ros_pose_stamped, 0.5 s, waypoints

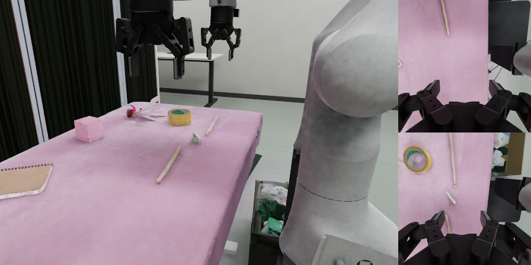R 349 -256 304, 1 4 -100, -100 -6 -1, 63. L 327 246 315, -1 0 -100, -100 1 1, 85. Camera 65 721 399, 32 -88 -35, -94 -35 1
right_pose: {position: {x: 0.3488, y: -0.2556, z: 0.3042}, orientation: {x: -0.727, y: 0.687, z: 0.009, w: 0.017}}
right_gripper: {position: 0.0630}
left_pose: {position: {x: 0.3270, y: 0.2455, z: 0.3152}, orientation: {x: 0.705, y: -0.709, z: -0.004, w: 0.004}}
left_gripper: {position: 0.0850}

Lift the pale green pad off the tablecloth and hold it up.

right_pose: {position: {x: 0.4430, y: -0.2566, z: 0.1243}, orientation: {x: -0.865, y: 0.478, z: 0.138, w: 0.071}}
right_gripper: {position: 0.0550}
